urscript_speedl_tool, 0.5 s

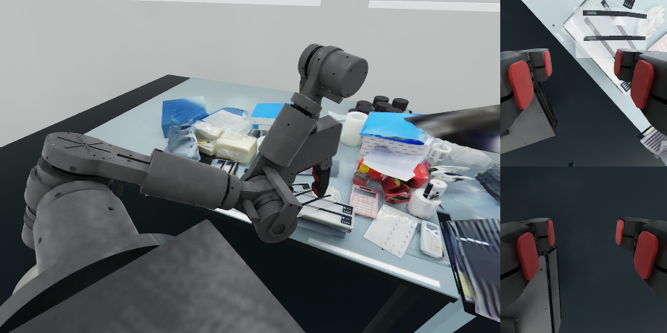R 485 897 -197, 13 99 11, 64 0 -77, 106. L 167 562 548, 11 98 15, 92 -16 36, 106. Base. Head 50 39. Camera 769, 0 61 79, 100 0 0

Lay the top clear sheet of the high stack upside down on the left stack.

speedl(in_tool([0.000, 0.000, 0.000, 0.00, 0.00, 0.00]), a=5) # right
rq_move(0) # right
speedl(in_tool([0.035, -0.009, 0.026, 0.31, -0.05, -0.02]), a=5) # left
rq_move(0) # left
set_base([0.000, 0.000, 0.000])
set_head([0.00, 0.00])
